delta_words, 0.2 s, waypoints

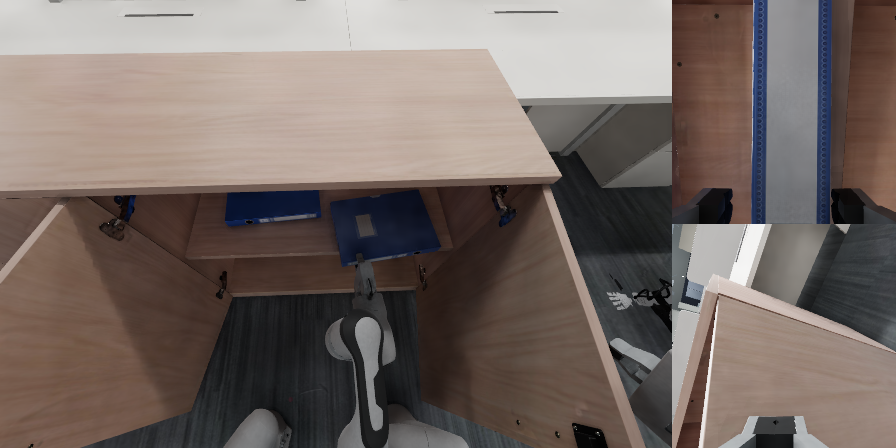R 414 409 17, -32 49 81, 40 85 -35, 0. L 76 746 276, -18 0 98, 1 100 0, 54. Camera 1248, 1 88 48, 100 -1 0

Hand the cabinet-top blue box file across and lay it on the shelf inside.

R left 8 down 2 tipaway 0 L right 17 up 1 near 20 ccw 1 tipright 3 close 1
